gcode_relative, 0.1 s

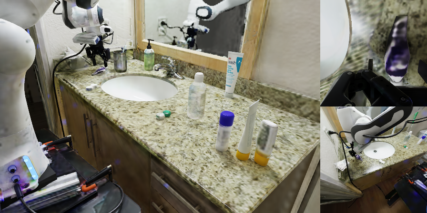R 587 481 43, 12 2 -99, -35 94 -2, 71. Camera -92 -580 377, 67 60 -43, 67 -74 2

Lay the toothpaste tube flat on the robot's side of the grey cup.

G91 G1 X0.2 Y0.0 Z-3.0 A0.0 B0.2 C0.2 S71.3
